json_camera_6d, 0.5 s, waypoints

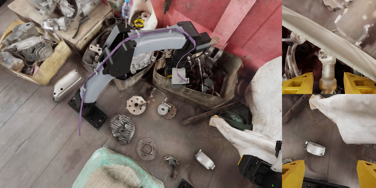R 341 211 457, 20 -2 98, 90 41 -18, 56. L 153 -84 727, 0 49 87, -100 0 0, 33. Camera 772, 0 -39 -92
{"right": {"position": [0.341, 0.211, 0.457], "rotation": [0.396, -0.913, -0.100, 0.896, 0.408, -0.178], "gripper": 0.056}, "left": {"position": [0.153, -0.084, 0.727], "rotation": [0.004, 0.873, -0.488, -1.000, 0.003, -0.004], "gripper": 0.033}}

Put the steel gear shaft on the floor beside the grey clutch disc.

{"right": {"position": [0.341, 0.211, 0.457], "rotation": [0.394, -0.913, -0.101, 0.897, 0.406, -0.172], "gripper": 0.057}, "left": {"position": [0.153, -0.084, 0.731], "rotation": [0.005, 0.884, -0.468, -1.000, 0.004, -0.004], "gripper": 0.032}}
